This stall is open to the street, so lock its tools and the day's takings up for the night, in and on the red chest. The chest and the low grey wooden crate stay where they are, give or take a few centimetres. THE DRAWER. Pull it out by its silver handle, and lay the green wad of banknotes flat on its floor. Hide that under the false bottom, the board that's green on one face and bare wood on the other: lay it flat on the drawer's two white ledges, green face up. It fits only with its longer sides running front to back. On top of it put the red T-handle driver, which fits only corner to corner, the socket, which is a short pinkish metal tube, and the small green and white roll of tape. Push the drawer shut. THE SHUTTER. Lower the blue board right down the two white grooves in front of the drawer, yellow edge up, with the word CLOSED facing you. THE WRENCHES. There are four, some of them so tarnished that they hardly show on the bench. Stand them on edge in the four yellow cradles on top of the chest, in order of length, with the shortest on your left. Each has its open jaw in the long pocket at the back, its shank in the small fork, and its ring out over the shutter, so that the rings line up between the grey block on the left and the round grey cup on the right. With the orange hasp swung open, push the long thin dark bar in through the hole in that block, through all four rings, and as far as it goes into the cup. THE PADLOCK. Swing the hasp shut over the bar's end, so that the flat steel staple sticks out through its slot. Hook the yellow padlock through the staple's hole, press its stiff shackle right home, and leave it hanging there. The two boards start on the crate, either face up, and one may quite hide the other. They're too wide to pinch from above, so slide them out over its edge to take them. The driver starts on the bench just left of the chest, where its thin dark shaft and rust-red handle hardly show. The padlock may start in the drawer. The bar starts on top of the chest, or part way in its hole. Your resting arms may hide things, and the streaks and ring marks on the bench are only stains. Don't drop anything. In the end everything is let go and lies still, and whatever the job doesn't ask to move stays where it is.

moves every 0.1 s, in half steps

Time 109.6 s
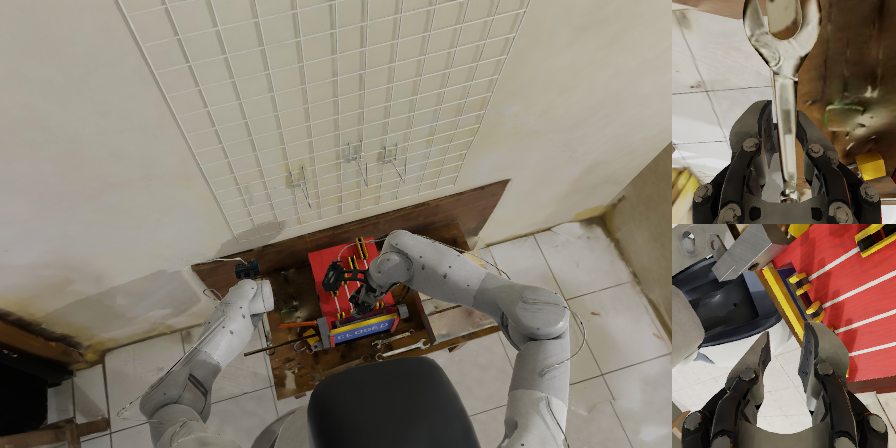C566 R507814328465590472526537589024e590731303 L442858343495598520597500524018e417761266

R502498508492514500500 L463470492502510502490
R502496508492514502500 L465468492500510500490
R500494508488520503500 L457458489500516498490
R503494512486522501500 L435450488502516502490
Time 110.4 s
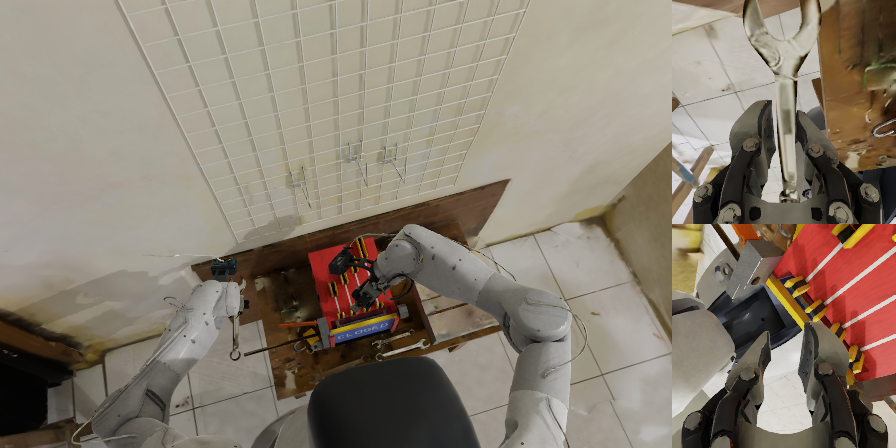C566 R507812331455584468545552573024e592733302 L425841338499598520600500506018e399751258

R505494510486522503500 L478430501502506502490
R503494510486522503500 L494426502
R503494510486522501500 L500420506
R504498508492514500500 L498444508
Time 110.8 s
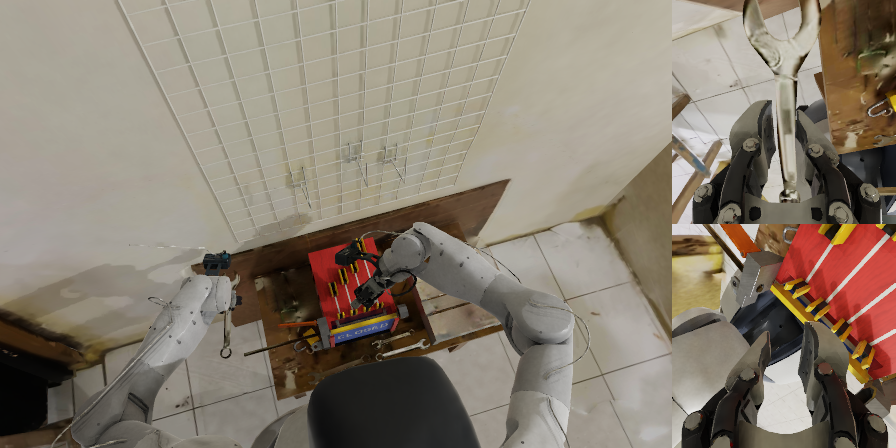C566 R507811332450580467554559561024e593735301 L424828338499598520600501504018e394745256

R504496508490516503500 L515450509504498496490
R503492512484524503500 L533444508503494490490
R503494512486520503500 L527448512506496492490
R503496510488518503500 L539470514505496488490
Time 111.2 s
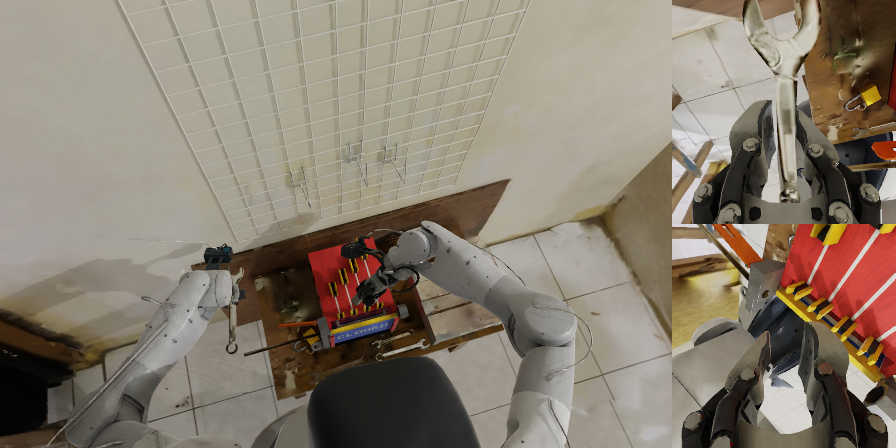C566 R508810334444576467560565548024e595736300 L429820339504598521600495507018e393744256

R502496508488520501500 L559488513503492482490
R505496510488522501500 L577492513505490478490
R502496508492514502500 L551494511505494486490
R500496506490512503500 L549494509503494488490
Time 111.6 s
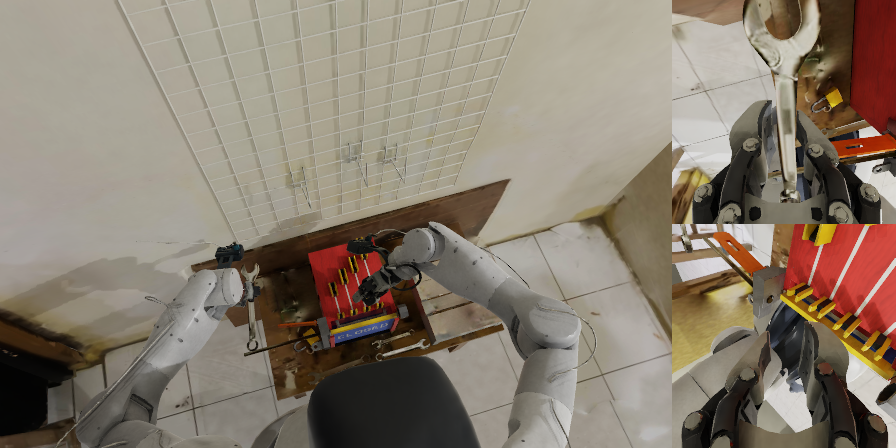C566 R508810335440574469564568537024e596737299 L440819340514596523598484511018e396747257

R500494508488518503500 L561492512503492482490
R503494510486520503500 L577492513505492478490
R502496506492514502500 L547494511505494486490
R502498504496506500500 L549494509503494486490
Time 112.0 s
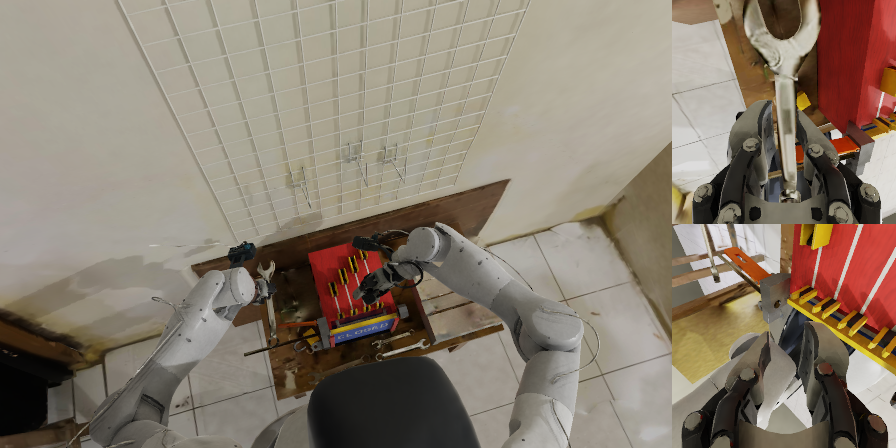C566 R508809336435570470566571524024e598738298 L453818342524593526594471516018e400752257

L563492512505492482490
L577492513505492480490
L549494509503494486490
L549492511503494486490
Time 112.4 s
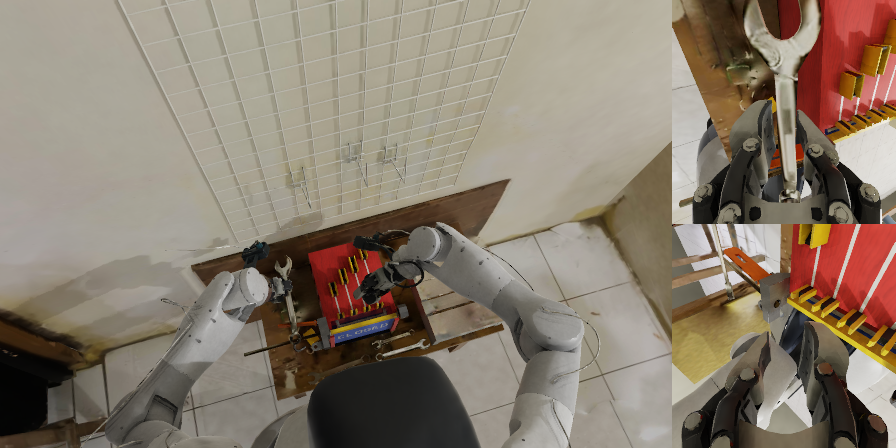C566 R508809336435570470566571523024e598738298 L464817344533590529590461519018e405757257

L559492515503490482490
L577492511503490478490
L547496507503494486490e534528492
L545496509503494486490e537528490
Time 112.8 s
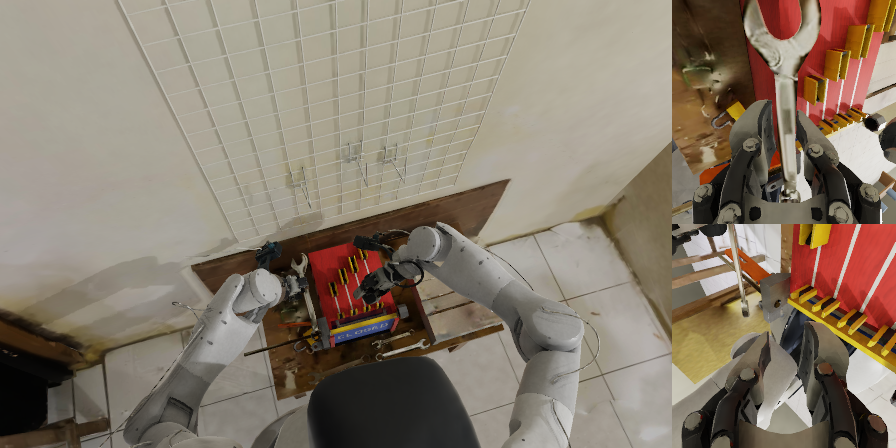C566 R508809336435570470566571523024e598738298 L477816346542584533583449523018e412762256

L559494513503490482490
L571492512505490480490
L549494507503494486490
L539496508501494488490
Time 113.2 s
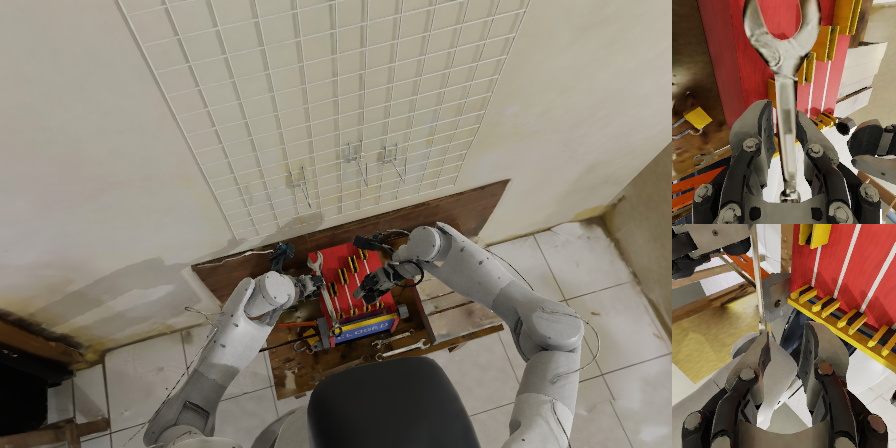C566 R508809336435570470566571523024e598738298 L488815348549578538575440526018e420767255

L535494510501494488490
L536494506501496488490
L526496506504496492490
L522496507502496494490
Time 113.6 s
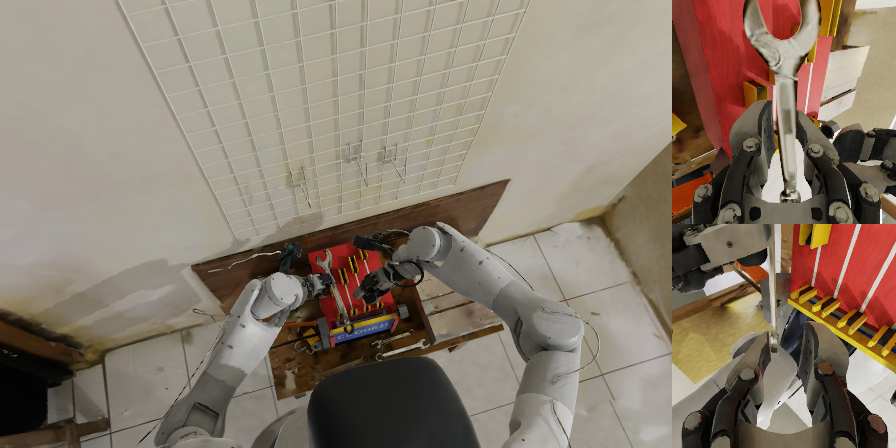C566 R508809336435570470566571523024e598738298 L494815349553575540571435528018e424769254

L518496505502498494490
L514496505502498494490
L512496505
L514496505502496496490
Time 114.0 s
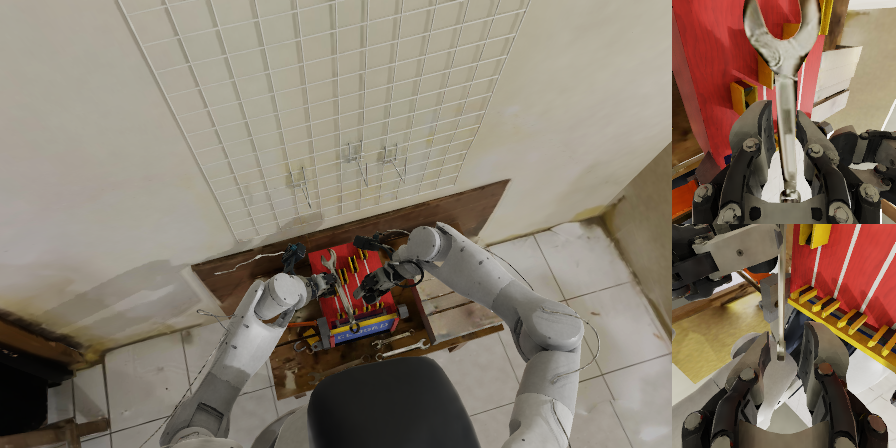C566 R508809336435570470566571523024e598738298 L497815350555573541568432528018e426770254

L514494505502496496490
L510496501
L502496504
hold
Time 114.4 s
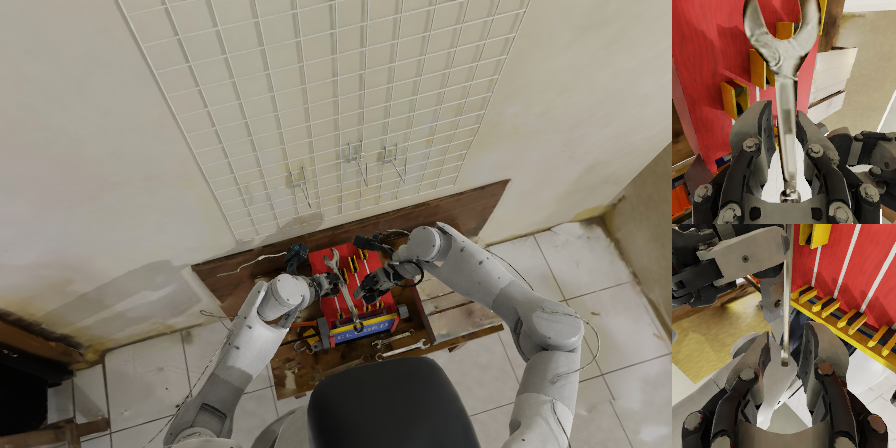C566 R508809336435570470566571523024e597738298 L499814350556572542567432529018e428771254

hold
L500496504
L500496504
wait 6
R490510495
R483518491498500500500
R483522489
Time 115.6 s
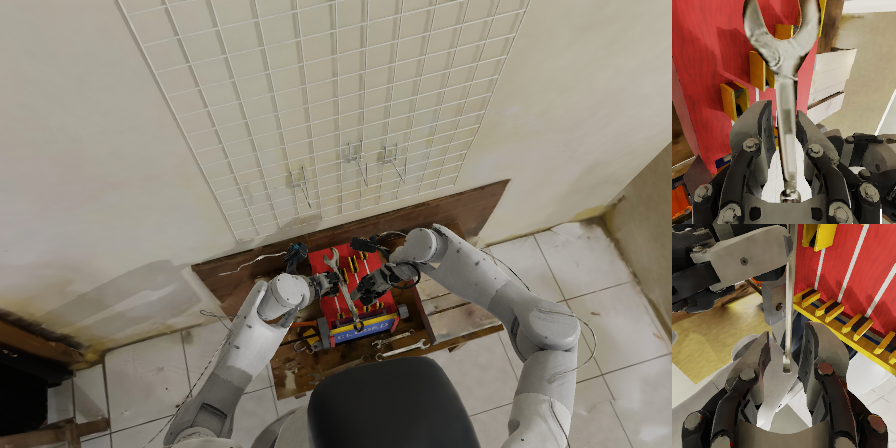C566 R506810335435570470566572522024e596739298 L499814350556572542567431529018e428771254

R490518493
R490514495
R490514495
R492514494498500498500
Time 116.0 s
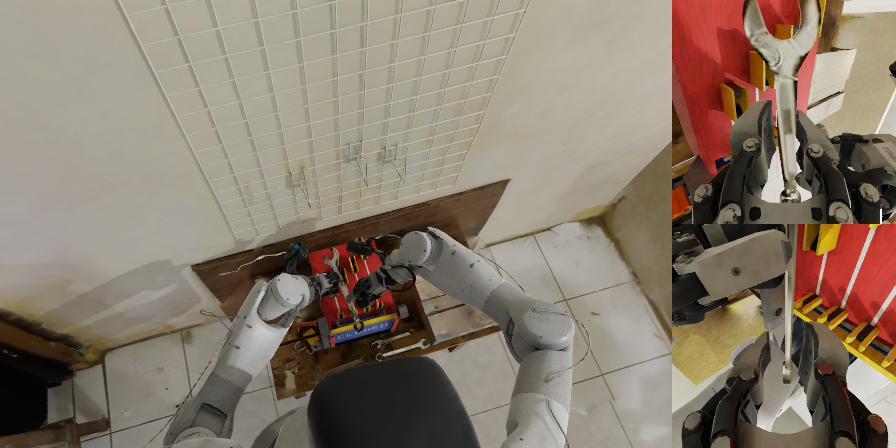C566 R504813335435569469566572522024e594740298 L499814350556572542567431529018e428771254

R492514494
R492514494
R494512494
R498506498500500500476
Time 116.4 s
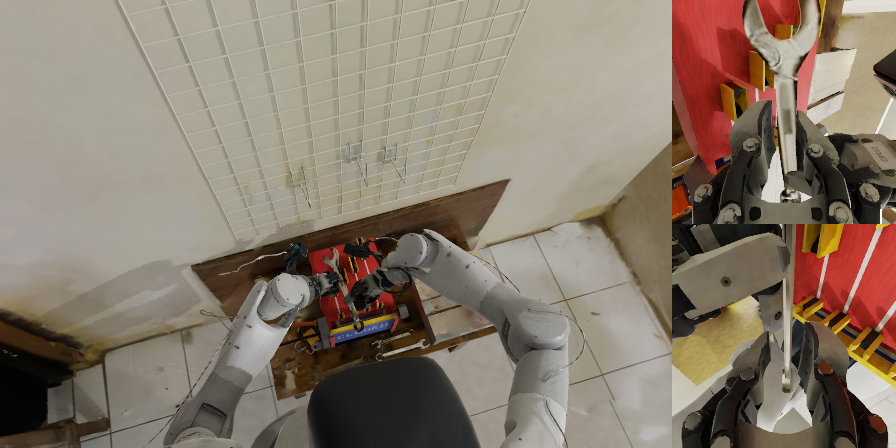C566 R502815334435569469566572521019e593741298 L499814350556572542567431529018e428771254

R502504500502500500476
R502502500502500500487
R500500498500500500495
R500502498500500500495
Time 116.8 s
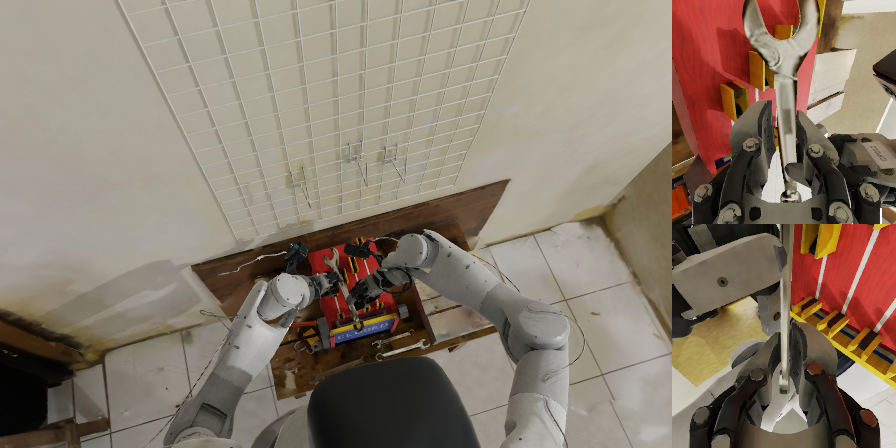C566 R503815334435570469567571522006e593741298 L499814350556572542567431529018e428771254

R500502500500500500495
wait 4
L500500498500500498514
L500500498500500498513
L500500500500500500510
L498504498
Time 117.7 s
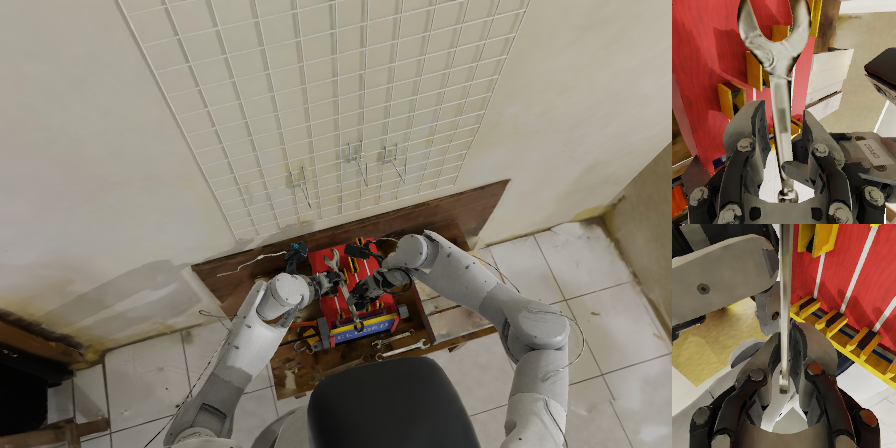C566 R503815334435570469567571521006e593741298 L499813351556571542566431529028e427771254

L498504498
L498506498
L498506498
L498506498
L498506498
R512500505507500486495 L481486485
R527502508512502471495 L466464474
R531496510514502469495 L446456475
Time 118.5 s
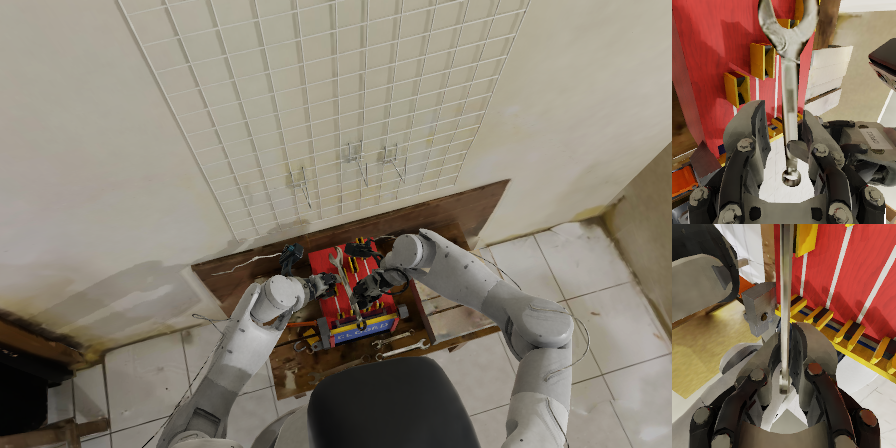C566 R506816335445579474576561524006e594738299 L495809348556571542566431529028e424770251

R531496510512502469495 L439460478
R522496507509500479495 L451476485
R520496507509500481495 L451476487
R524500507509502477495 L445472481
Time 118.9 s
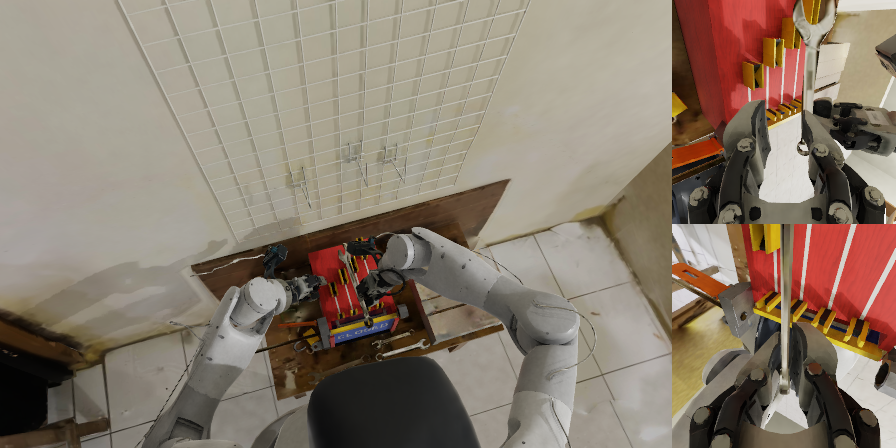C566 R511815337459589480585545527006e595733301 L486803344557571542566431529028e417768248

R522498507509502477495 L439474486
R524500507510502473495 L465488492
R529502508514502467495 L488498497
R531506510514502467495e485488509 Le508504496
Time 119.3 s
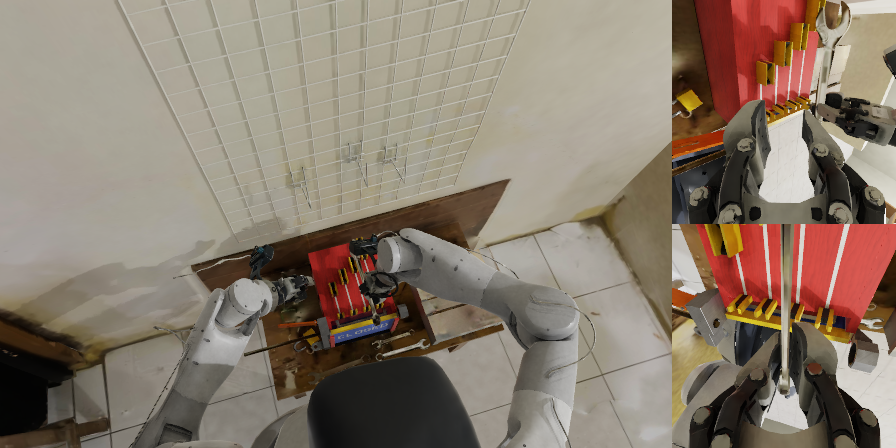C566 R516815339475596488592528528006e593729302 L480800343556571542566431529028e413766245

R527508508512500471495e482494507 Le508506496
R518508503507502482495
R514510501505500486495
R514512503505500486495
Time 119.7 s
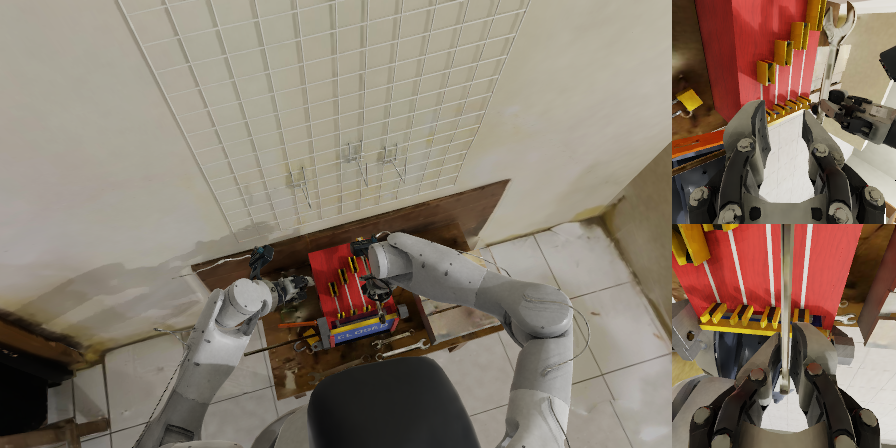C566 R520817340490599495595511528006e591727304 L480800343556571542566431529028e414767245

R512512503503502488495
R514512503503502488495
R516512505505502488495
R512510503503502488495
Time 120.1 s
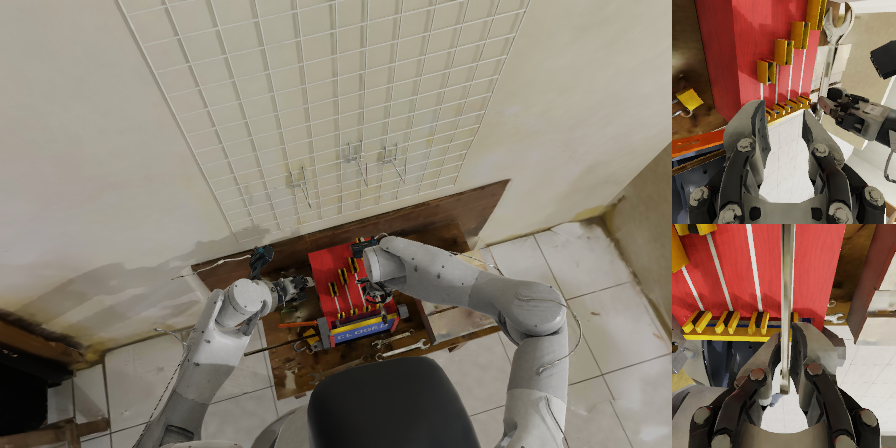C566 R522819341498600498596502528006e588727304 L480800343556571542566431529028e414767245

R508508504502500492495
R506504504
R506502502
R504500502
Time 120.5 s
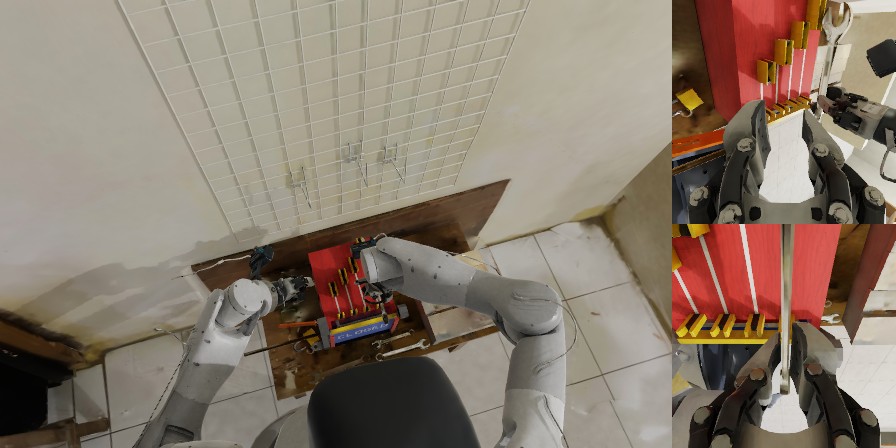C566 R523820341501600499596499528006e586727305 L480800343556571542566431529028e414767245

R504500502
R504502500
R504502500
R504502500
R504502500
R504502500
hold
R501510510500502500495
R499516518
R497514514
R496514506
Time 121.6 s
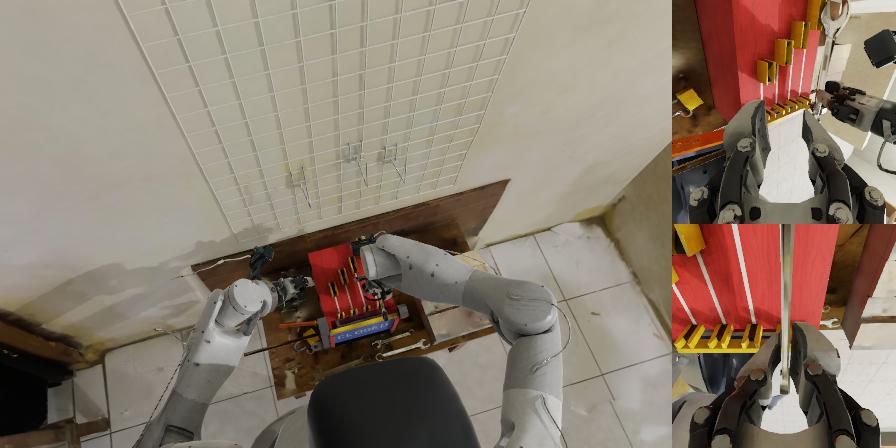C566 R523822344501600499596499527006e585728305 L480800343556571542566431529028e414767245

R498516504
R500518504
R500516502
R500516502
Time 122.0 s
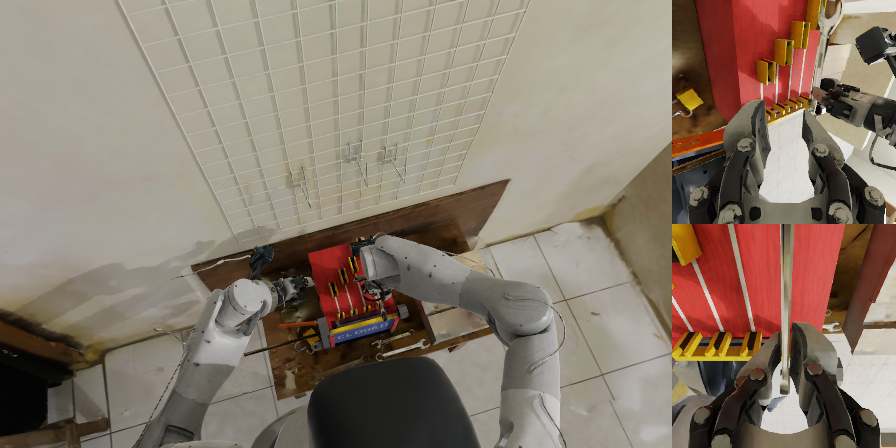C566 R523825344501600499596499527006e583730305 L480800343556571542566431529028e414767245

R500516500
R500512500
R500508500502502500514
R500504502502502500509
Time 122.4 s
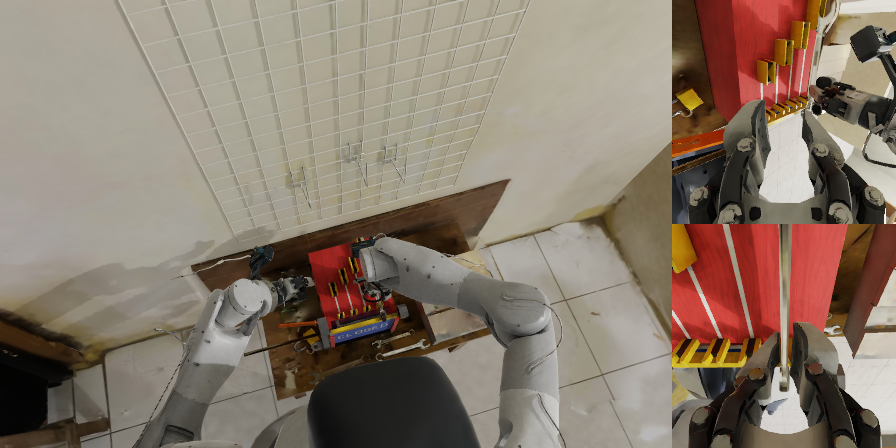C566 R523826344501600500596499527011e583731305 L480800343556571542566431529028e414767245

R500502498500500500506
hold
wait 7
R500470500 L502504492496516500500
R500440500498498502500 L505508484494530502500
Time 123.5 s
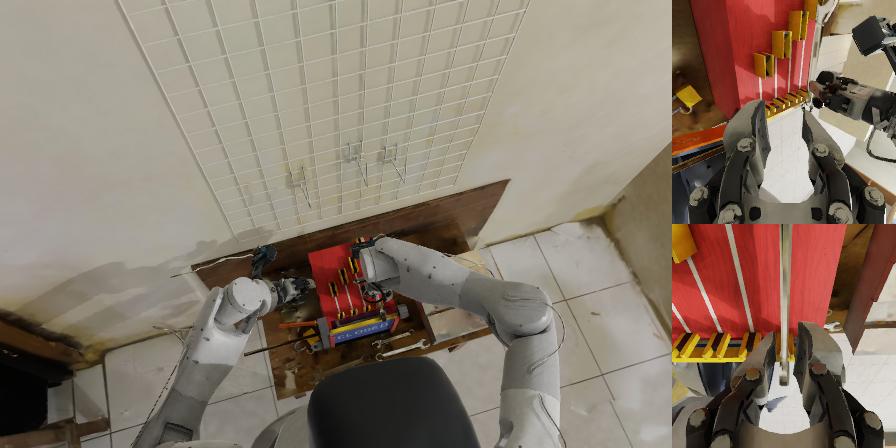C566 R523824343502600498596499527015e584730305 L481800341559572536568431524028e413766246

R498444506 L498510492496522504500
R498456498495492512511 L503512482496524504500
R497460482485486521511 L508516467494534504500
R499454482484484527507 L511518455494538508500
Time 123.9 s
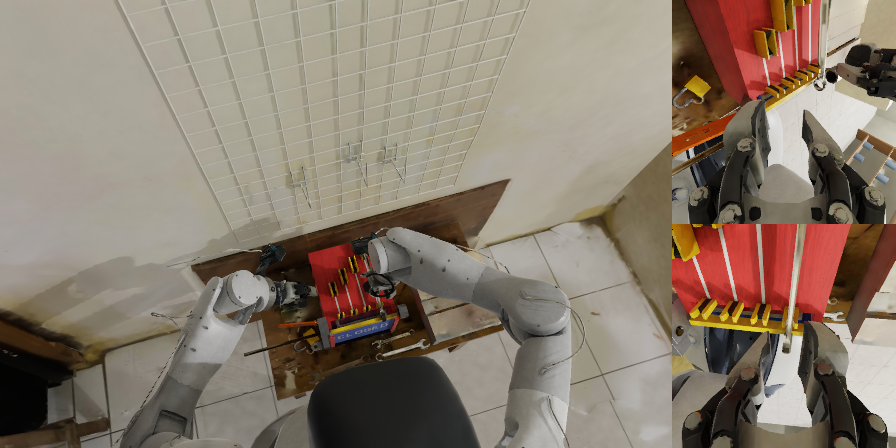C566 R522815341491599491593511534024e590725304 L482803336563574521574434511028e410762251

R497452482484482529500 L515518447496538508500
R499454482484484527500 L520520439499538510500
R499456484486484527500 L522524435501536512500
R500470492491490519500 L517514455500522508500
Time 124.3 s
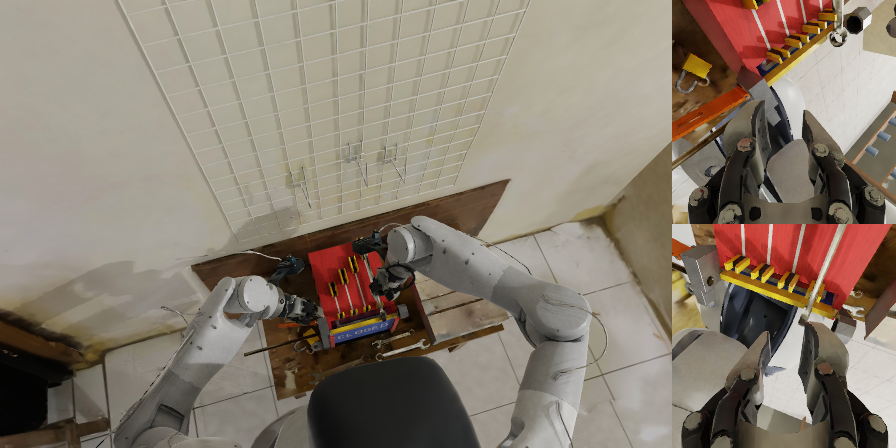C566 R522807337476595478585531543024e596724302 L486806325562578506579438493028e408760254

R502488502496498506500 L517514455502522506500e481480509
R498498502 L519520445505528510500e477478513
R498498502 L517520449503524510500
L521518451503524510500
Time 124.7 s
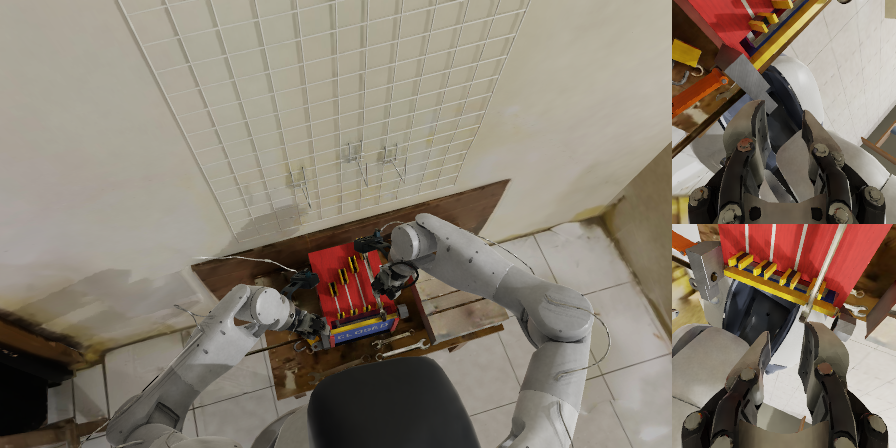C566 R522805337474594477583534543024e597724302 L490810314557582496580444477028e405758255

L523524443505528512500
L523520449504524508500
Re496484504 L525522448504524508500e495488518
Re496484504 L527528444507528512500e500488526
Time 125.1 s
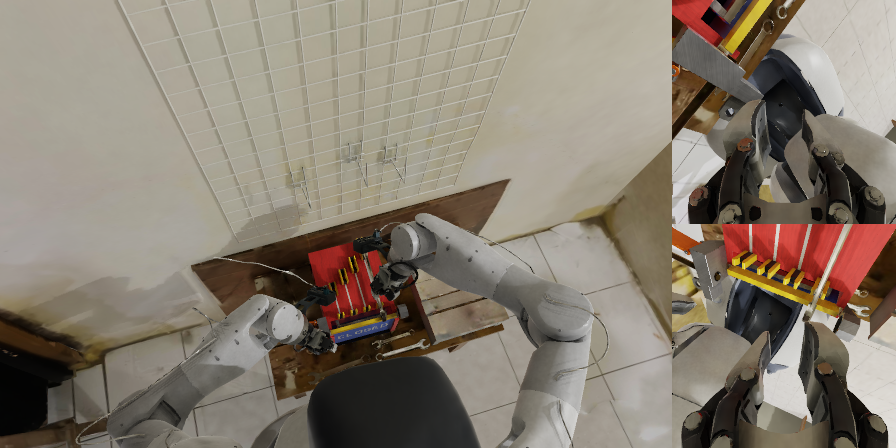C566 R522805336473593476583535543024e597723302 L494815304550586490578451461028e405757257

R502500504 L517524453505524512500
R502502502 L521528457507524512500
R500500502 L527536454509530514500
L526526458504522508500
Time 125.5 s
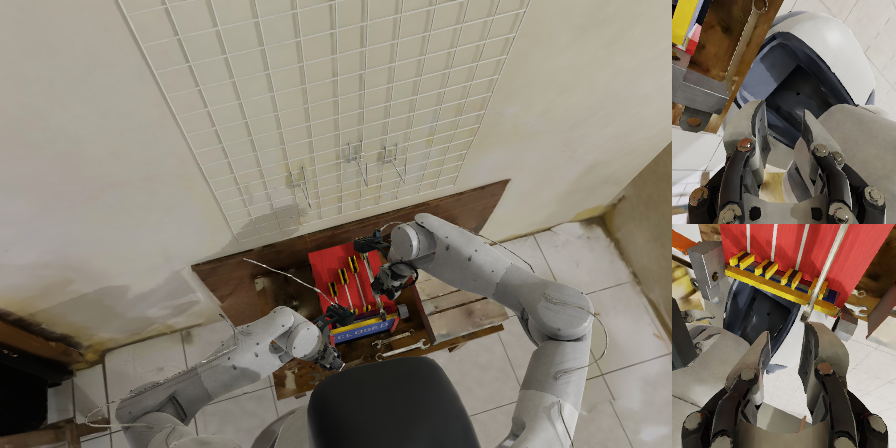C566 R522805337473594477583534543024e597722302 L499821295540591487573460445028e408757261

L522530469507522510500e516496531
L522542471511528515500e527496542
L526554470513534519500
Re498488502 L525560478513534519500
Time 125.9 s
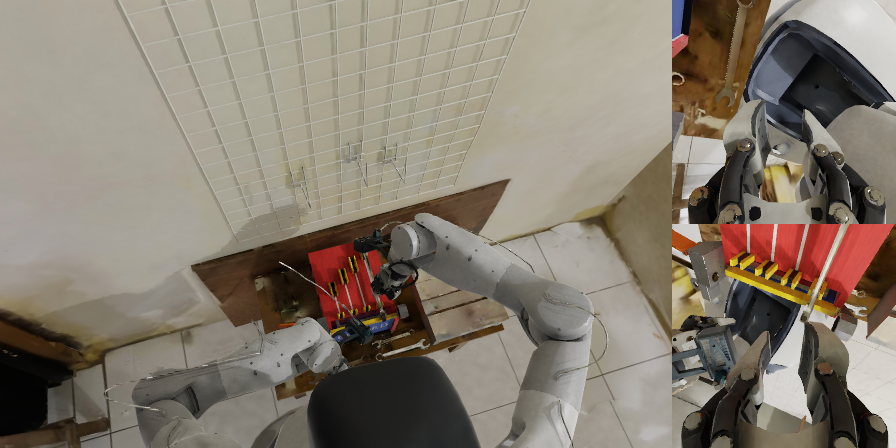C566 R522805337473593477583535543024e597722302 L503830290527595488564473428028e414758268

Re496486502 L522564495511534519500
L518566507513532519500
L512566525513528519500e559496547
L508564530511526517500e557492545
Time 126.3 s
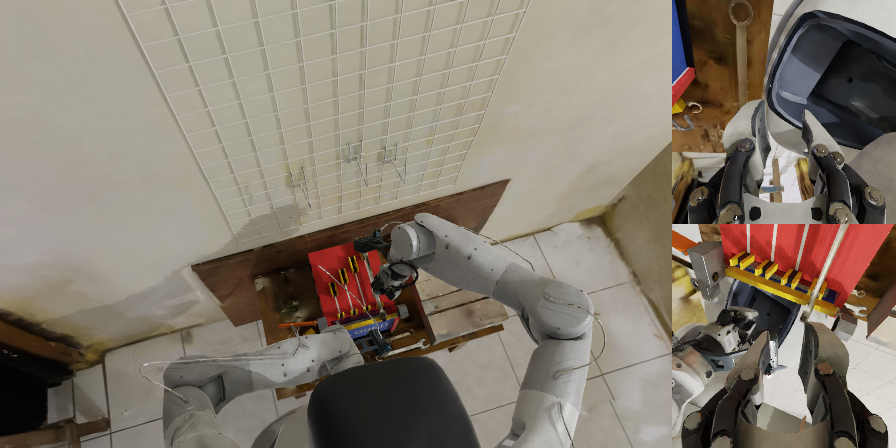C566 R522805337473594477583534543024e596721303 L507842292513599492549487414028e426759275

L502550536511520513500
L500540530509514512500
L498532528507510510500
L500526526504508506500
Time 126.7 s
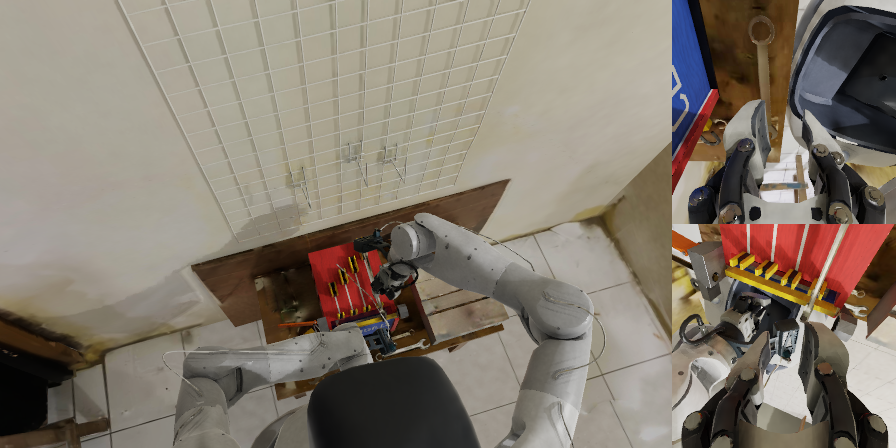C566 R522805337473594477583534543024e596721303 L507850298505600497540495409028e434759279

L497522522504506506500
L497518518504506506500
L501514514502506504500e515490515
L501512514e513490515
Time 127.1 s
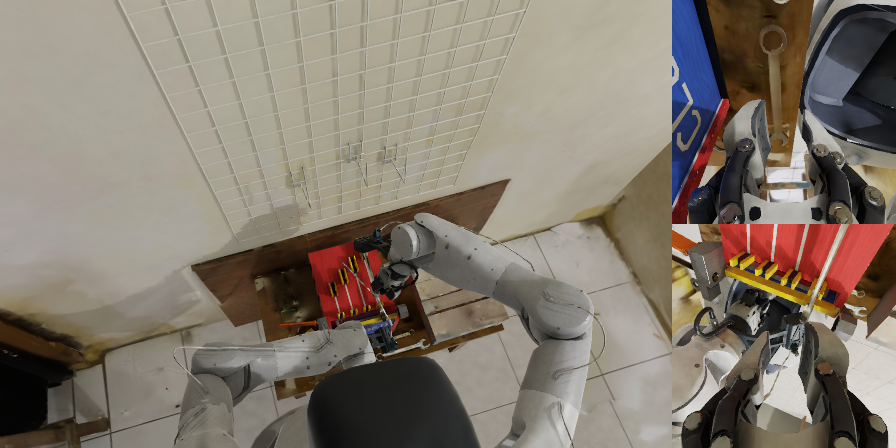C566 R522805337473594477583534543024e596721303 L507853300503600498537497407028e437759281

L497512514502504502500
Re498488502 L497512512502504504500
Re496488502 L499512512502504504500
L500506508
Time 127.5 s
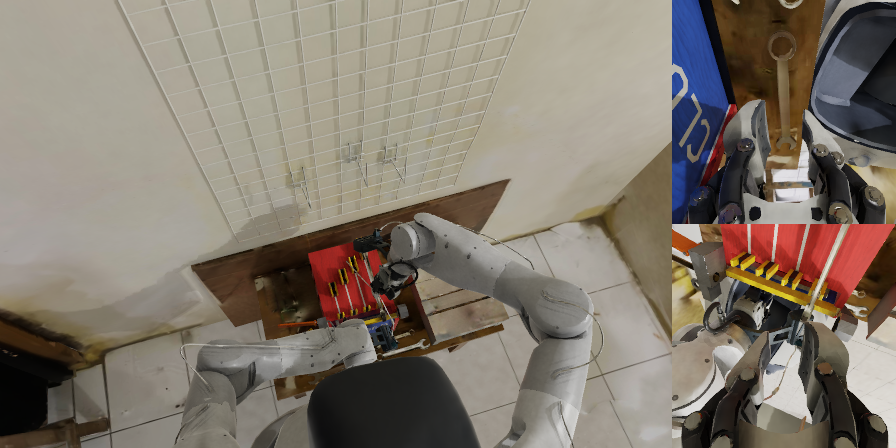C566 R522805337473594477583534543024e596719303 L507855303501600499534499406028e440758282

L498504504
hold
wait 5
L498530500
L496560500502502500500
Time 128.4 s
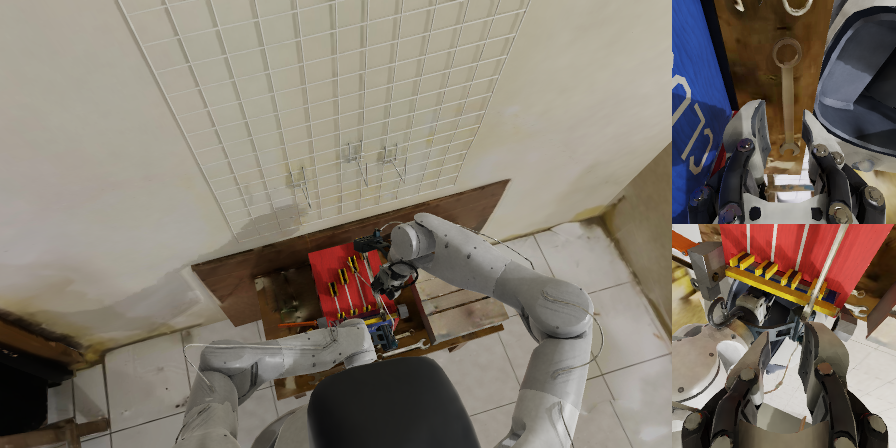C566 R522805337473594477583534543024e596719303 L507859304501600501534500406028e441758282

L492550494
L494538494
L500538500
L496528496500500502472
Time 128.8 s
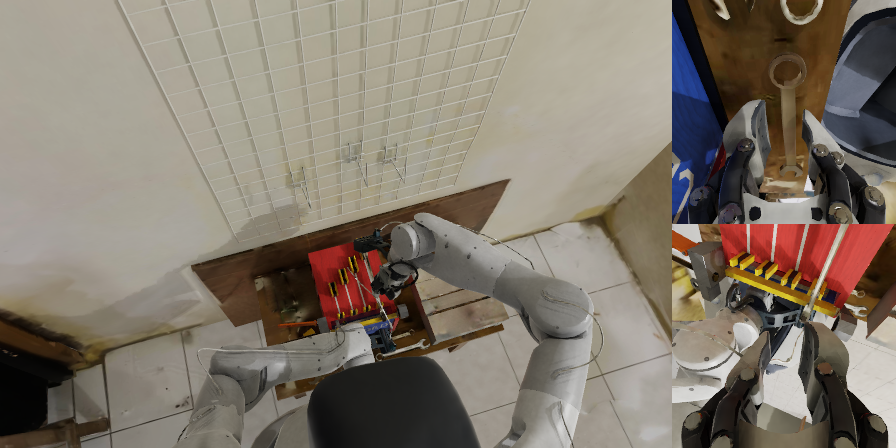C566 R522805337473594477583534543024e596719303 L506867304501600501533501406023e445761280

L496512496500500502472
L500502498500500500484
L500502498500498500490
L498502498500498500489
L498502498500500500489
L504476498
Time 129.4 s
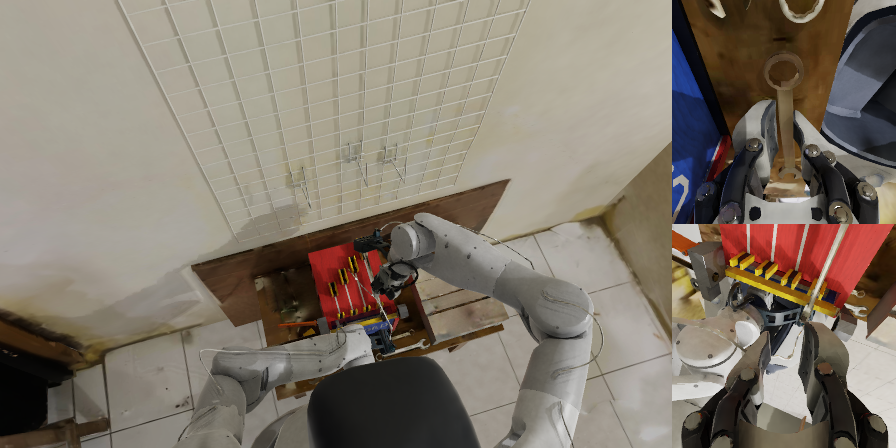C566 R522805337473594477583534543024e596719303 L506867303500600501533501406012e446761280

L510450497502502502490
L538424500508514504490
L564412502514522505490
L578404501518526503490
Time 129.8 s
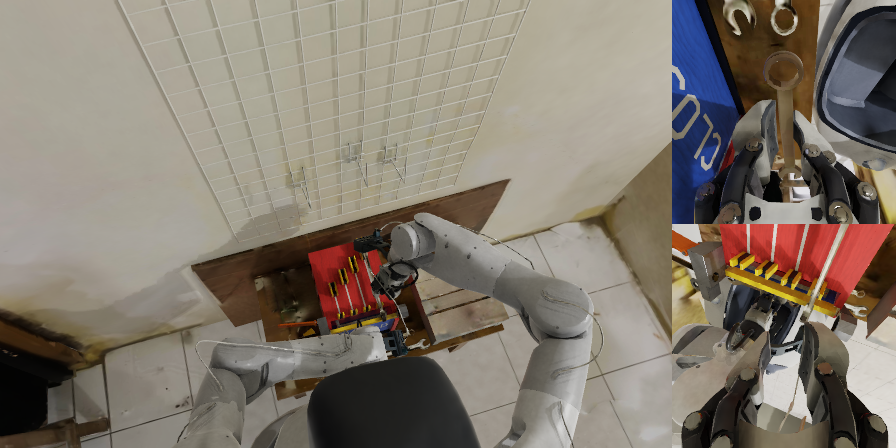C566 R522805337473594477583534543024e596719303 L514853303497600508523509403012e446757284

L576402501520528501490
L565400508522528495490
L563398510521528491490
L549404515523526487490
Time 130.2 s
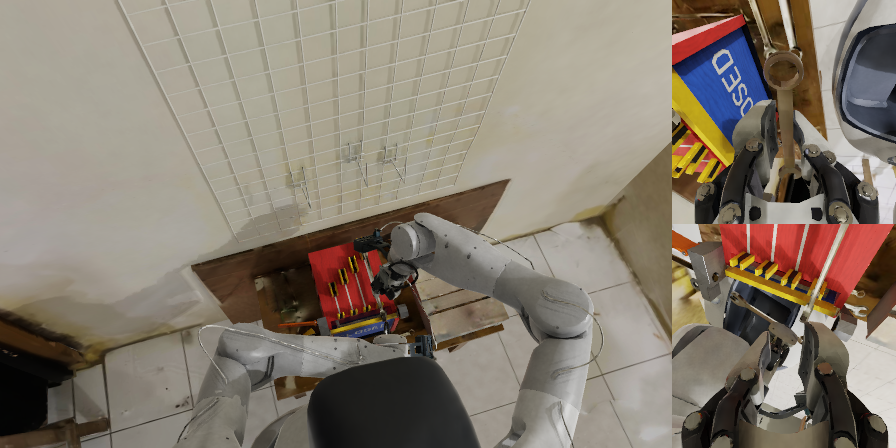C566 R522805337473594477583534543024e596719303 L527833305504597524504524403012e449751289

L541408518525526482490
L525420519523526481490
L517426521523524479490e458452531
L507436522523524479490e452454527
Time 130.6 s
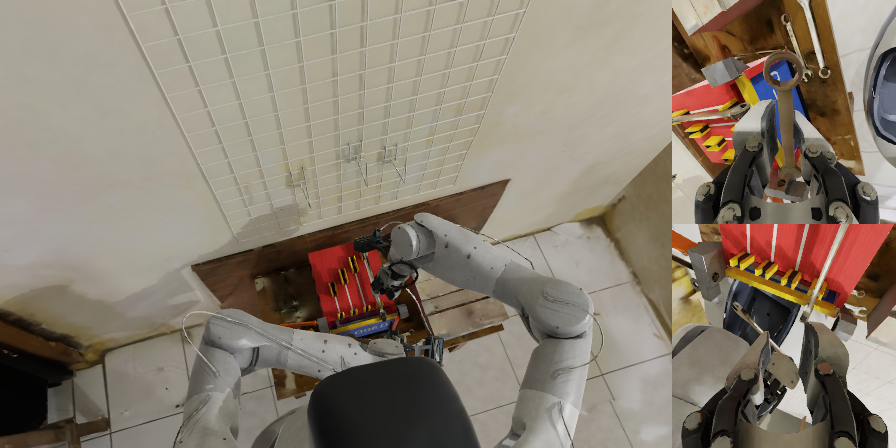C566 R522805337473594477583534543024e596719303 L533817310523590538492540409012e443744294

L502442526525524478490
L493456522523522479490
L491462521521522479490
L487470519521524481490
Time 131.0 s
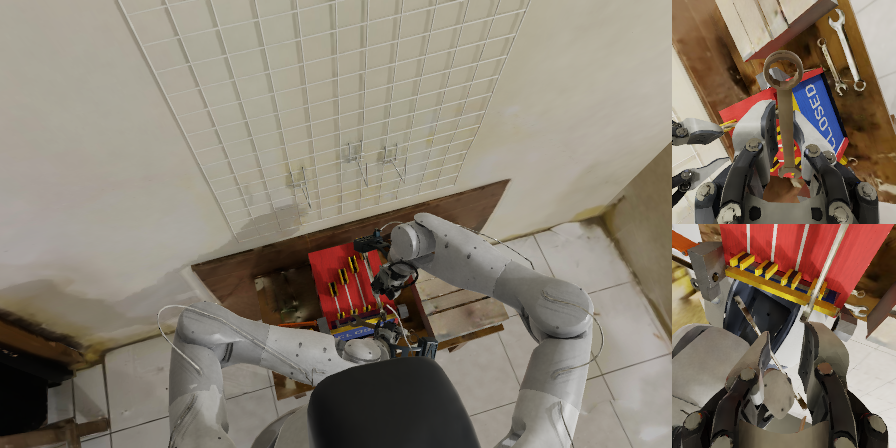C566 R522805337473594477583534543024e596719303 L533808315544577546485557419012e431738296

L485476521523524481490
L481486519523522483490
L479490519523522485490
L479498519523524487490
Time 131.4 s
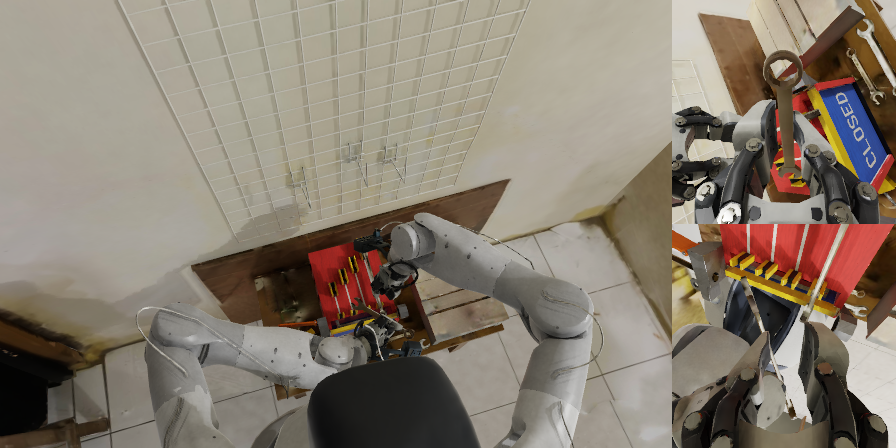C566 R522805337473594477583534543024e596719303 L532804319563561548480573434012e421734294

L477504519525524488490
L475514522527522490490
L477518519528522492490
L479522517526520494490
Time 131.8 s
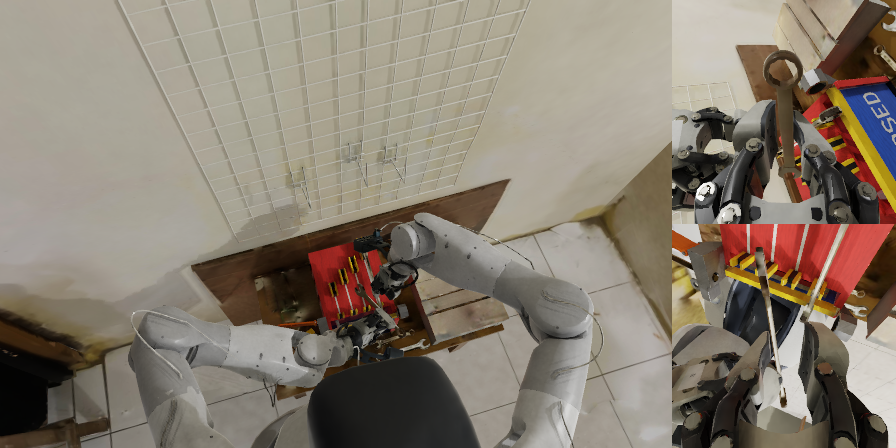C566 R522805337473594477583534543024e596719303 L529806322576546546476586455012e416733292

L481524515522516497490e489512489
L487520511518512499490e493512488
L488516509514508499490
L492514506512508499490
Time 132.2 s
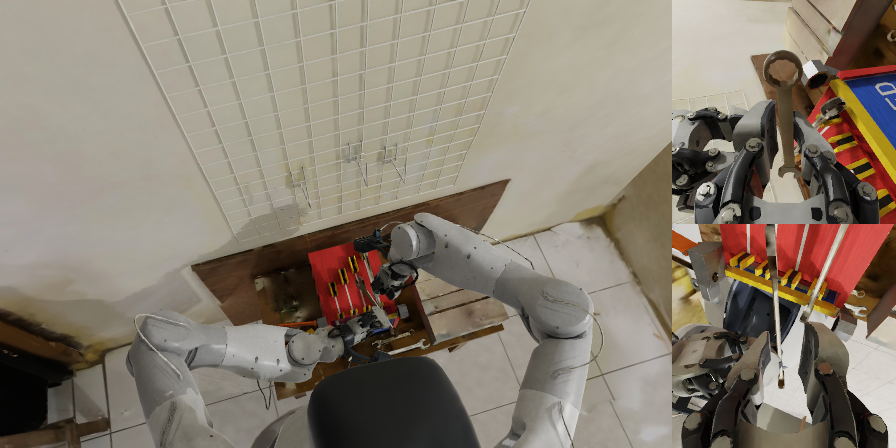C566 R522805337473594477583534543024e596719303 L527809324581539544473591469012e415734290

L494516504514508499490
L496514504514510499490
L496512502510508499490
L496506504
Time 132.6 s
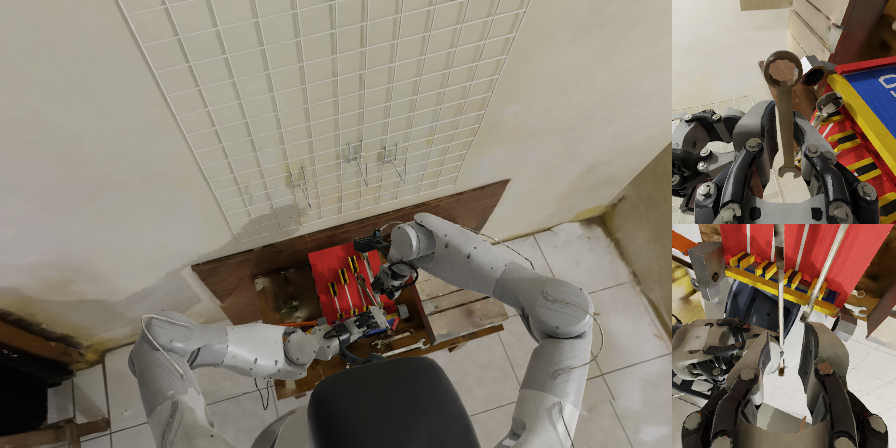C566 R522805337473594477583534543024e596719303 L526812325583535543472593478012e416735290

hold
hold
hold
R494514494500502500500
R487524491
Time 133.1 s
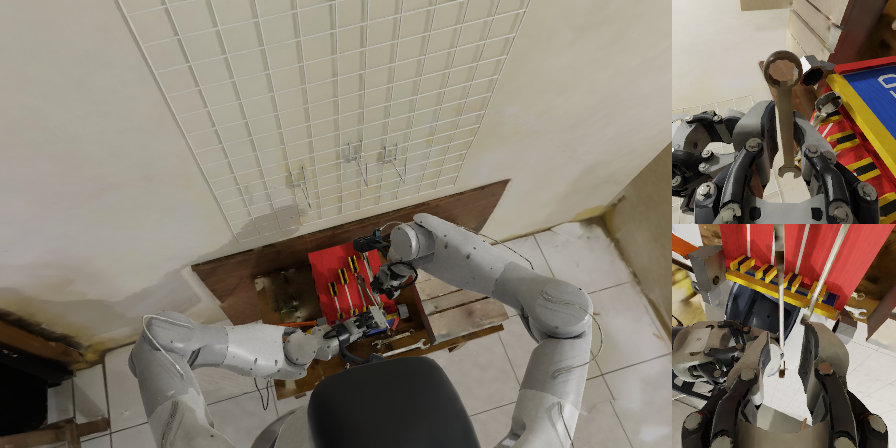C566 R521806337473594478584534543024e595719303 L526812325583535543472593478012e416736290

R491522488498502498500
R493518490
R494518494
R496520494
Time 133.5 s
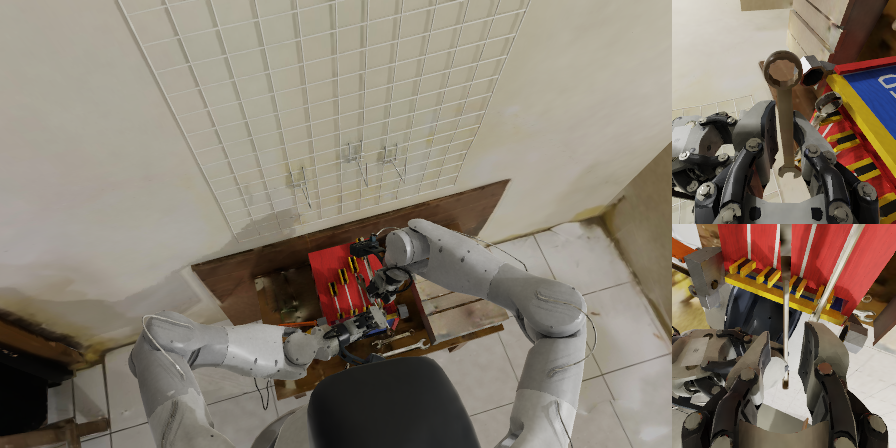C566 R519810335473594477584534542024e594721303 L526812325583535543472593478012e416736290

R498514496
R500514496
R498514496
R498518496
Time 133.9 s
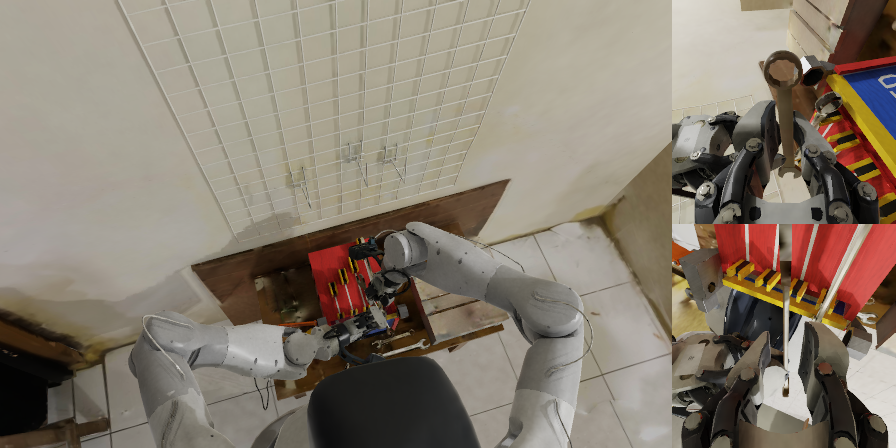C566 R519812335473594477584534542024e593723303 L526812325583535543472593478012e416736290

R498514496
R500510498500502498476
R502504500500500498476
R502502500500500500487
